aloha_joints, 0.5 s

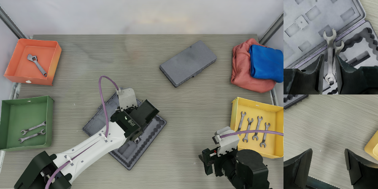R joints 13 40 32 -35 -7 -6, 213 -236 136, 68 29 -67, 38 -92 0, 61. L joints -46 116 83 -40 -29 -57, 339 43 54, 51 15 -84, 29 -96 0, 21. Camera 135 -7 863, 37 1 -93, 1 -100 0
[-0.802, 2.017, 1.452, -0.705, -0.500, -0.995, 0.22, 0.229, 0.697, 0.562, -0.606, -0.129, -0.103, 0.66]

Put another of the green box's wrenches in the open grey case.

[-0.630, 2.034, 1.449, -0.618, -0.429, -0.777, 0.05, 0.229, 0.697, 0.562, -0.606, -0.129, -0.103, 0.67]
